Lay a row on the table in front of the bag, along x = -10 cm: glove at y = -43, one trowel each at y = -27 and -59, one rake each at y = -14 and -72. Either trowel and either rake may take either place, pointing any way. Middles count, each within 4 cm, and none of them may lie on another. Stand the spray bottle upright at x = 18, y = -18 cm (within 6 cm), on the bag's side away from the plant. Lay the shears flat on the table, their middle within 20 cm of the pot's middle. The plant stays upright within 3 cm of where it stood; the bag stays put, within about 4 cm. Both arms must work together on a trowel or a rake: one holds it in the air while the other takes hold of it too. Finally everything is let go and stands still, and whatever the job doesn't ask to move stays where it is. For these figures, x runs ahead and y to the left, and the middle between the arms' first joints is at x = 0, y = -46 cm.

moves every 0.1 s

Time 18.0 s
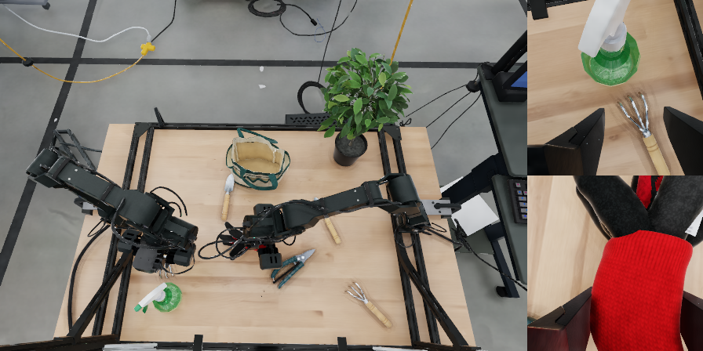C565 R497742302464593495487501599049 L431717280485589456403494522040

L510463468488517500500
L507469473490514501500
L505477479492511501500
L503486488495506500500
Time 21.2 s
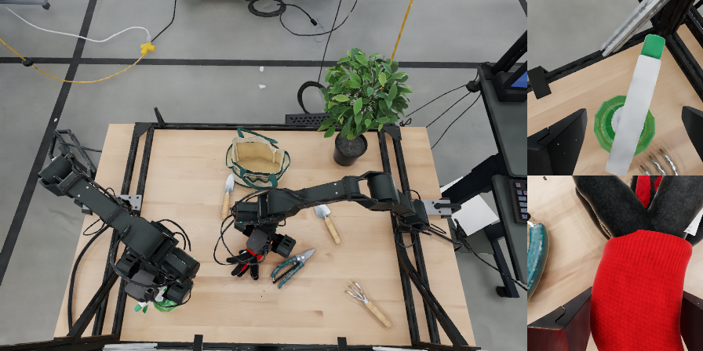C565 R498749300483593467413502550049 L429719263475582448409498541066

R501505500500500499532 L500503499500500500460
R501502500500500499532 L500501500500500500460
R500500500500500500528 L500500500500500500460
R500500500500500500508 L500500500500500500466
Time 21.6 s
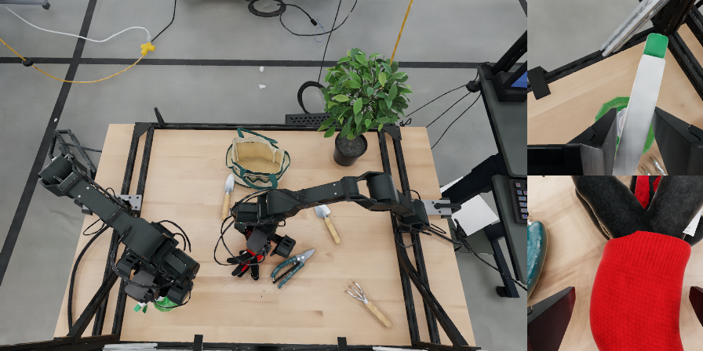C565 R498749300483593467413502550079 L429719262475582448409498541016

L500500500500500500478
L500500500500500500492
L500500500500500500494
L500500500500500500494
L500500500500500500494
R501495502 L500497500
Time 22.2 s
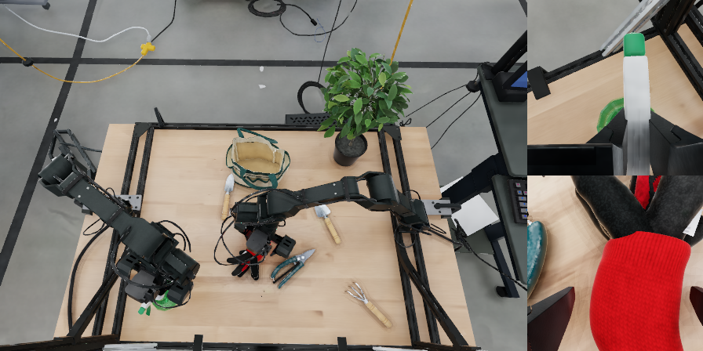C565 R499749300484593467413503550079 L429719262475582448409498541008

R502491503 L500495500
R503489505 L500493500
R503488505 L500492500
R503488505 L501492500
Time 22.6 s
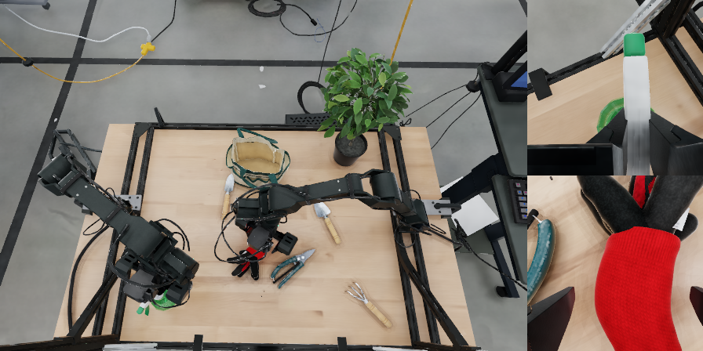C565 R500745302484593467414503550079 L429717262475582448409498541008

R502488505 L501492500
R502488505 L501493500
R502488505 L500493500
R503488505 L500492499
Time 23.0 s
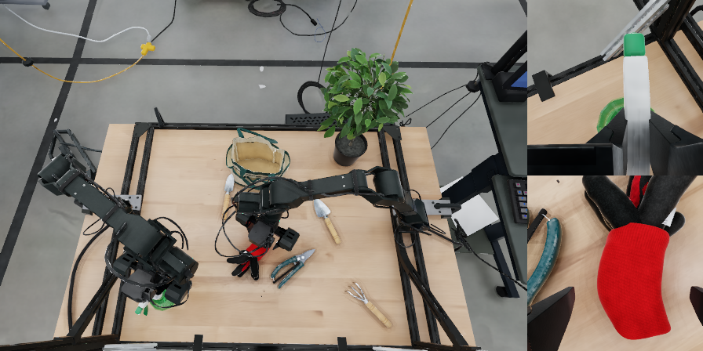C565 R500741303484593467414503550079 L429714262475582448409498541008

R503488504 L500493500
R503488505 L500493500
R502488505 L500493500
R502492503 L501495500
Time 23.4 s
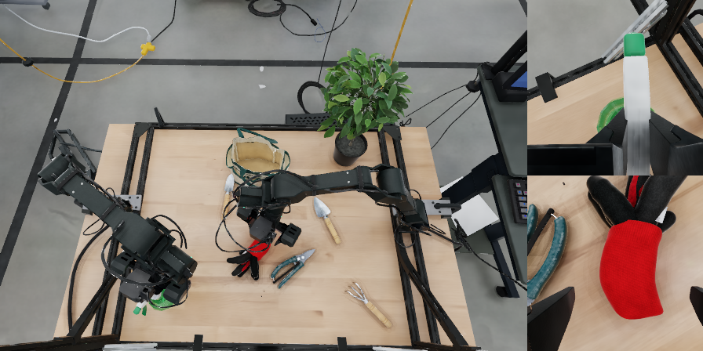C565 R501735305484593467414503550079 L429711262475582448409498541008

R501498500 L501498500
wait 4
L501500501500499500493
L507500506500496501493
L514500513501491500493
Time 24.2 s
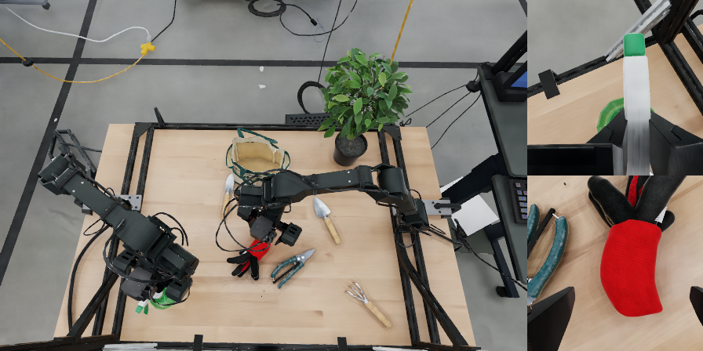C565 R502735306483593467414503550079 L431711264477582448407498538008

L522499519501486500493
L527500526501481500493
L531500534500477500493
L532500541500474499493
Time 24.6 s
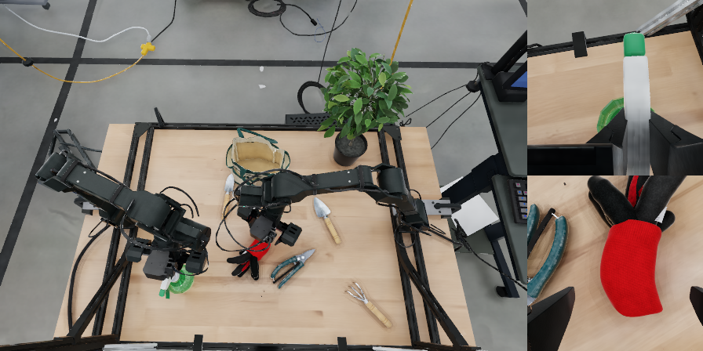C565 R502735306483593467414503550079 L442711275492583444401498511008

L532500548501472499493
L530500555501469500493
L527500560500467500493
L522500565500465500493
